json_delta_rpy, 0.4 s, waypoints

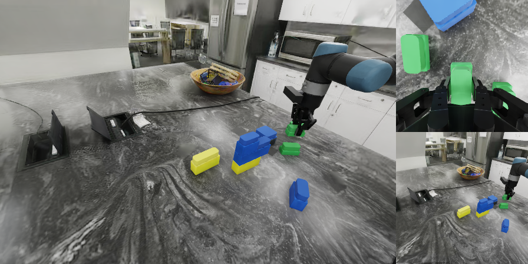R 401 -187 55, 0 0 -100, 52 -86 -1, 29. Camera 431 499 424, 43 -70 -58, -84 -54 4

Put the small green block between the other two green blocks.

{"arm": {"position": {"x": -3.4, "y": -2.2, "z": -30.0}, "rotation": {"roll": 0.1, "pitch": 0.0, "yaw": -1.1}, "grip": 0.00}}
